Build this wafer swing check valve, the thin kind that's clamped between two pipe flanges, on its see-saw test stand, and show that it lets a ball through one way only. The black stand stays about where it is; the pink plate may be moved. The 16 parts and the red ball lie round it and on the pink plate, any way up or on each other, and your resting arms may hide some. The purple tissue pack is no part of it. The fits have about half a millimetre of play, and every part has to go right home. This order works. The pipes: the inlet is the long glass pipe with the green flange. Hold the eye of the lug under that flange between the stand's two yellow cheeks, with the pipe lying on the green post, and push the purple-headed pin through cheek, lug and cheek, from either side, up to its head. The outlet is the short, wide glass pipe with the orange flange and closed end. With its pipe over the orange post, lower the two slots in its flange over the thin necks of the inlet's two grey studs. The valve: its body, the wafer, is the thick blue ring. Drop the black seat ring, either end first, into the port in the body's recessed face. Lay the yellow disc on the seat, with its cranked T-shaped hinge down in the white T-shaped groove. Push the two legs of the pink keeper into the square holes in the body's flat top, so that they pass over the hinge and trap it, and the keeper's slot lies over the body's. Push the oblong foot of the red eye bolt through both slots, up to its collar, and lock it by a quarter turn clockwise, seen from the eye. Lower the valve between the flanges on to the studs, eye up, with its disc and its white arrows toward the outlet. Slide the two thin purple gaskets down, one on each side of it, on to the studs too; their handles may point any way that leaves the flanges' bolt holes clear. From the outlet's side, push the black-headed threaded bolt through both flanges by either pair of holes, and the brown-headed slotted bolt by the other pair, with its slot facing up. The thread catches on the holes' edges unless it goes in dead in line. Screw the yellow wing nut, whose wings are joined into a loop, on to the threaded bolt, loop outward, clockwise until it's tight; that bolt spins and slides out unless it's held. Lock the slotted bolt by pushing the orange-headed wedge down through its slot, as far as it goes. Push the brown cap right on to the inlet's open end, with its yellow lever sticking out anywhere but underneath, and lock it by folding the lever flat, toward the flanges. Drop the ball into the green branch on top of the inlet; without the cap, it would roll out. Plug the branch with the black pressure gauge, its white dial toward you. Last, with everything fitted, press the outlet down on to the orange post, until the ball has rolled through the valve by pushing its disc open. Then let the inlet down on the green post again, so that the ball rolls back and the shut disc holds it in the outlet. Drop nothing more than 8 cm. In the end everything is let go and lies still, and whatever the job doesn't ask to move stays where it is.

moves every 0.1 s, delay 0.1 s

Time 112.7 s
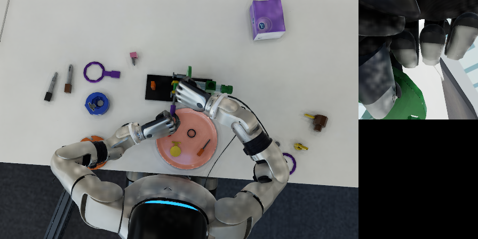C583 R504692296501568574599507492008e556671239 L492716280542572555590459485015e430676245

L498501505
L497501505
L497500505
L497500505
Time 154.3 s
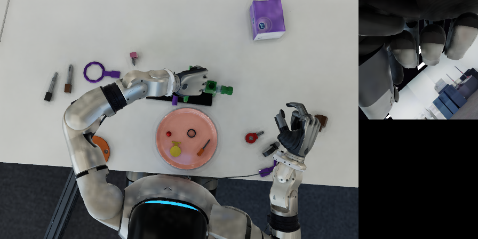C583 R560659276453536580439553441014e559671192 L505690301494596528599510488008e447650268

R465522496501486490509
R470520498502488491505
R469521499502489489507
R467522500503489487507
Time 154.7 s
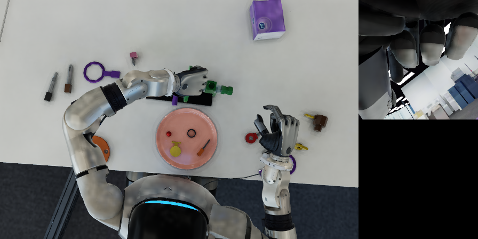C583 R549666275445541573455559433021e558671190 L505690301494596528599510488008e447650268

R472519500503491489500
R471520501503492487507
R468521502504493484507
R475517502503495487500
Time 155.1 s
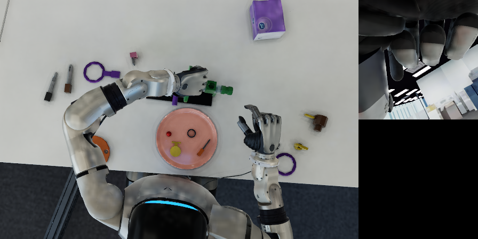C583 R538672275444547569473568432027e558673193 L505690301494596528599510488008e447650268

R475518502503496486505
R472519503504496483500
R466522504506496479505
R465523504505496478500
